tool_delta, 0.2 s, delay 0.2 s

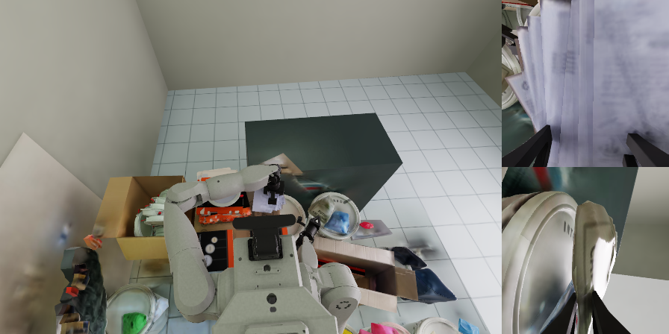R 394 1401 580, 57 23 79, 14 -97 18, 14. L 108 1160 623, 7 100 -1, -99 7 13, 58. Camera 1220, -1 82 57, 100 2 0

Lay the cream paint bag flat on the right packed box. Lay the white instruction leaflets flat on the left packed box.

R503513499496500500486 L500497498503500500486
